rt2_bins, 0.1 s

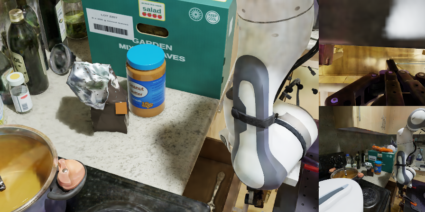R 224 -23 -70, -25 -1 -97, -3 100 0, 1. Camera 230 580 740, 29 -69 -67, -92 -39 0

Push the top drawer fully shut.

0 128 128 128 128 128 128 253
